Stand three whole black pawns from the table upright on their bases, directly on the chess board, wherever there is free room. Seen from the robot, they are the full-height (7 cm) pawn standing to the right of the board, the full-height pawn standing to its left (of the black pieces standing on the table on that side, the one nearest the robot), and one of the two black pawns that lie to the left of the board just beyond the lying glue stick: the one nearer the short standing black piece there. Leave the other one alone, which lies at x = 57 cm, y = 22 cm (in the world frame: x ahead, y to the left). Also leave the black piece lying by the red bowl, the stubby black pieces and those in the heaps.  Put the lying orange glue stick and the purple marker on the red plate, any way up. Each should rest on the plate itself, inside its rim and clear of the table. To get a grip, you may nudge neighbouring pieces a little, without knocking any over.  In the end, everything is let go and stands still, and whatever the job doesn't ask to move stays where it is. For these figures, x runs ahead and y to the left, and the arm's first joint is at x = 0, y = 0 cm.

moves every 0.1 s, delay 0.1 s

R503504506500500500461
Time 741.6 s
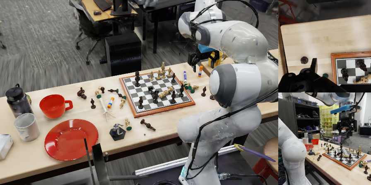C540 R575666488513598487403510478089e572597377

R506508512500500500461
R512514523501500501464
R517519533502500502475
R521524540502499502485
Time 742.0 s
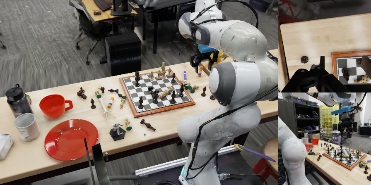C540 R577669492512599488403509479055e572596380

R523526543503499502500
R524526544503499502500
R524525544503499502500
R524525544503499502500
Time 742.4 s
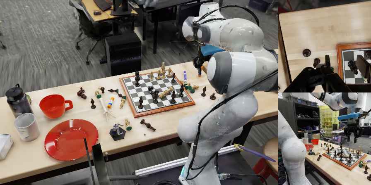C540 R582678502509599491402507479050e572594389

R523526544503499503500
R521528543503499503500
R520530542503499504500
R518532541503499504500
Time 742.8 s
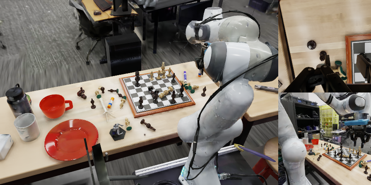C540 R588685511507599493402506479050e572592398

R518533539503499504500
R517536537503499504500
R516536534503500504500
R512527527503500503500
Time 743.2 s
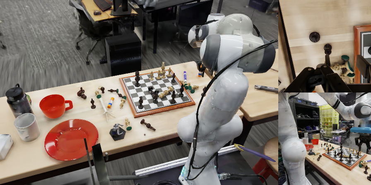C540 R592696520504600496402503479050e571592409

R511524523503499502500
R509521520503499502500
R507519517503499502500
R507518514503499502500
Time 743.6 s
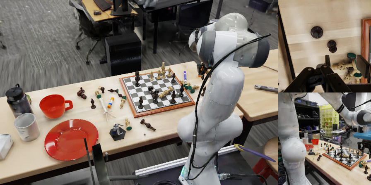C540 R594705525502600497402501479050e571593418

R506516512
R505514510
R504512509
R504509507
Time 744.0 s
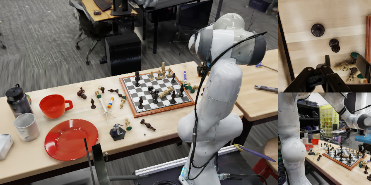C540 R595709527501600498402501479050e570594421

R504508506
R504508506
R503509505
R503509505
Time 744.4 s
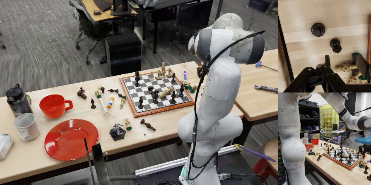C540 R595712527501600498402501479050e570594423

R503507504
R503504504
R503502504
R503501504
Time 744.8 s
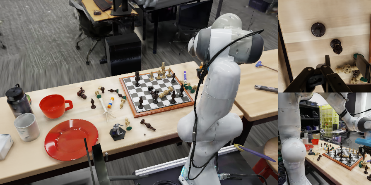C540 R595714527501600498402501479050e570594425

R503501503
R502501503
R502501502
R501501501
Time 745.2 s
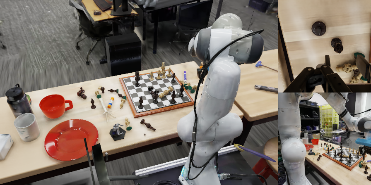C540 R596714528501600499402501479050e570594425

hold
hold
hold
hold
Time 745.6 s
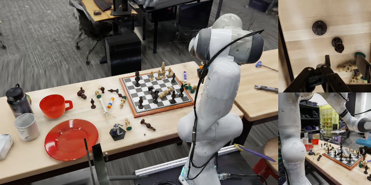C540 R596714528501600500402500478050e570595425

R499507500
R499514499
R499523499
R499527499
R499525499
R499522500
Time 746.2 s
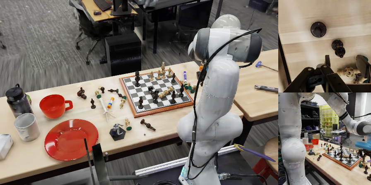C540 R596721528500600500402500478050e570595428

R499517501
R499514501
R498511501
R498508501
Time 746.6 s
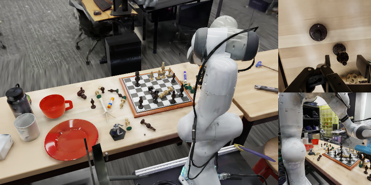C540 R596726528501600500402501479050e569596431

R498507501
R498507501
R498509501
R498508501
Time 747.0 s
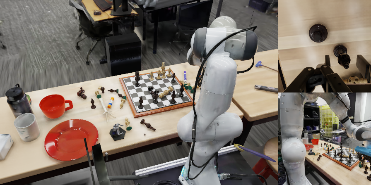C540 R596728528501600500402501479050e569597433

R497505501
R497502501
R497500501
R497499501
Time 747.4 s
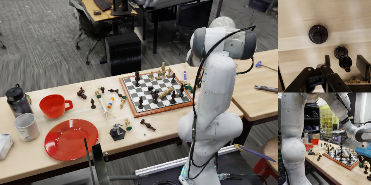C540 R596729528501600500402501479050e569597434

R497499501
R497499501
R497499501
hold
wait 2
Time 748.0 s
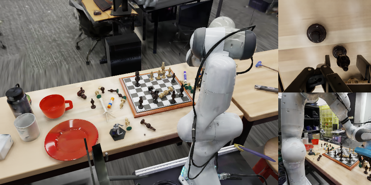C540 R595729528501600500402500478050e569597434

hold
hold
R501499500500501501460
R501499500500501501460
R501499500500500500460
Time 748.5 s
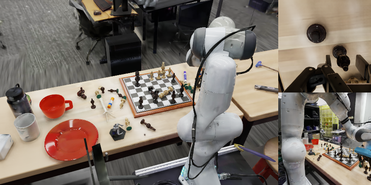C540 R595729528500600500402500479043e569597434

R500499500500500500463
R499499501500499500474
R500499501500499500480
R500499500500500500480
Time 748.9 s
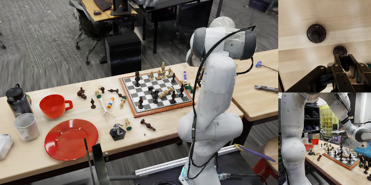C540 R596729528500600500402500479021e569597433

R501500500500500500480
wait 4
R500492500
R499484500
R495471501
R491461500
R482457502
R474458503
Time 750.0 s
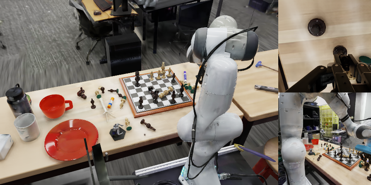C540 R594723530499600502402499478021e569596431

R465467506
R459476508497501498490
R456486510497501498490
R456493511497502498490
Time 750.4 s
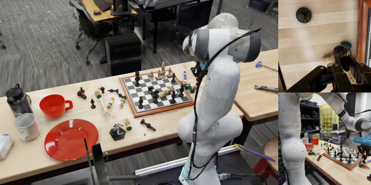C540 R584712533498600502403498477021e568595426

R457499512497502497490
R458503513497502497490
R459509514497502497490
R460513515496502497490
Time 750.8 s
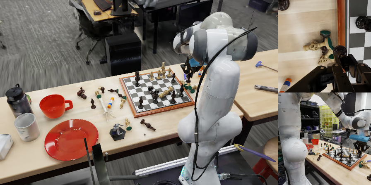C540 R568710538498600503403498477021e565595427

R473513512497502497490
R478517511497502497490
R483519510497503498490
R485519510498503498490
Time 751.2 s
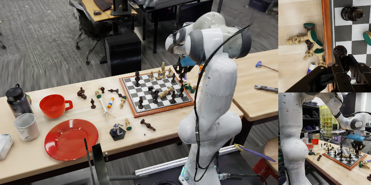C540 R560714540499600501403499476021e563596431

R487521509499503498490
R489521508
R492520507
R494518506
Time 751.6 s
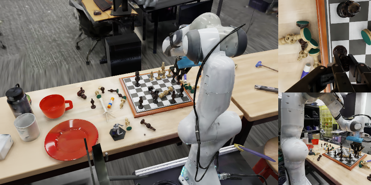C540 R557718541500600500403500477021e562598435

R495513506
R496512505
R496512505
R496514504
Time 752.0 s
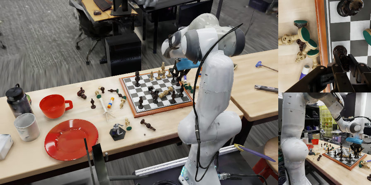C540 R557721542500600500403500477021e561599437

R496514504
R496512503
R496509503
R496507503
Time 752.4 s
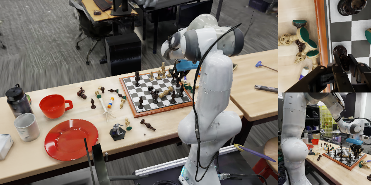C540 R557723542500600500403500477021e561599438

R496505503
R496505502
R497505502
R498504502
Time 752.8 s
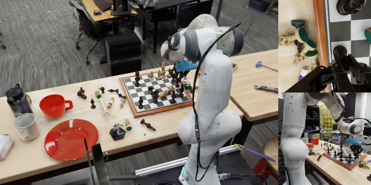C540 R556723542500600500402500478021e560599438

R499502502
hold
hold
R502499500
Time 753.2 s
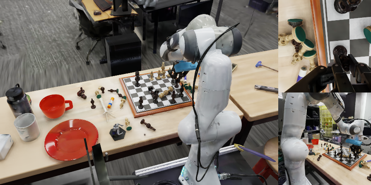C540 R555724543500600500402500479021e560600439

R502499499
hold
hold
hold
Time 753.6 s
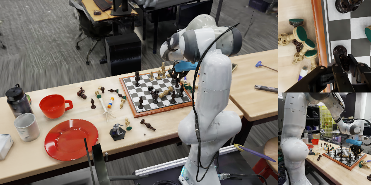C540 R556724543500600500402501479021e560600439

hold
R500499499499499500520
R500499499499499500520
R500499499499499500520
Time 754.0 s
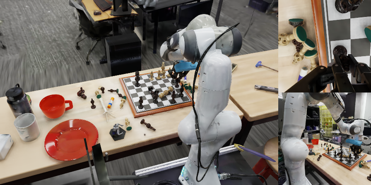C540 R556724543500600500402501479025e560600439

R500499499499499500511
hold
hold
hold
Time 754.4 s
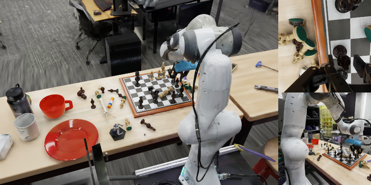C540 R556724543500600500402501479040e560600439

hold
hold
hold
hold
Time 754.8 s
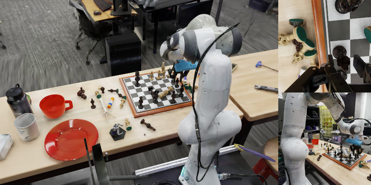C540 R556724543500600500402500478040e560600439

R501492500
R501484500
R503471503500502500500
R504460505501504500500
R510457513501507500500
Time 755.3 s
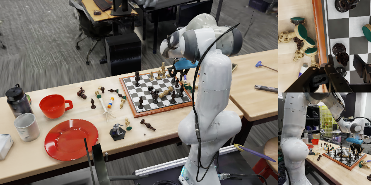C540 R556719544500600499402500479040e560599439

R515459520501510500500
R521471528501512500500
R525484535500514499500
R526495541500514499500
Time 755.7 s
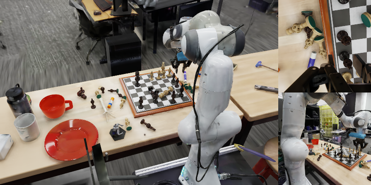C540 R560709549499600500401500485040e561599438

R526503546499515499500
R525509549499515499500
R524510549499514500500
R518509538499511500500
